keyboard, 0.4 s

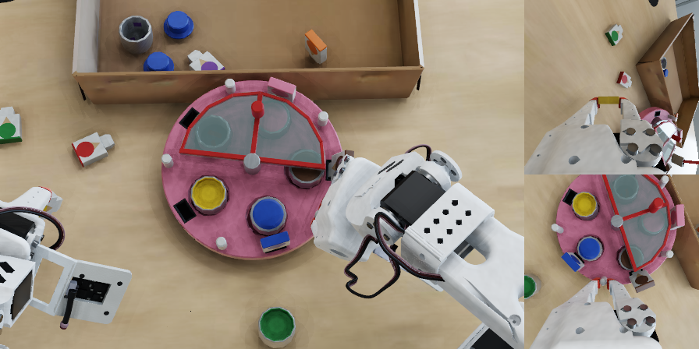R 57 654 274, -26 91 33, 43 -20 88, 8. L -168 649 268, 15 68 71, 41 -70 59, 21. Camera 700, 1 91 42, 100 -1 0

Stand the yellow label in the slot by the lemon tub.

R> x8 L> d39 r8 s7 i6 e37 j25 x11
